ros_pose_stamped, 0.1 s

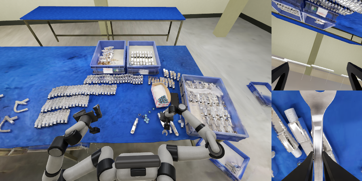R 335 -263 91, -5 -9 -100, 19 98 -9, 15. L 281 254 428, 93 1 -38, -14 94 -32, 89. Camera -69 18 1013, 63 -3 -77, -4 -100 2
right_pose: {position: {x: 0.3355, y: -0.2626, z: 0.0915}, orientation: {x: -0.098, y: -0.994, z: 0.045, w: 0.019}}
right_gripper: {position: 0.0149}
left_pose: {position: {x: 0.2808, y: 0.2542, z: 0.4278}, orientation: {x: -0.149, y: 0.816, z: -0.094, w: 0.550}}
left_gripper: {position: 0.0891}

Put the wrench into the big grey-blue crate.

right_pose: {position: {x: 0.3577, y: -0.2912, z: 0.1103}, orientation: {x: -0.104, y: -0.992, z: 0.072, w: -0.008}}
right_gripper: {position: 0.0000}
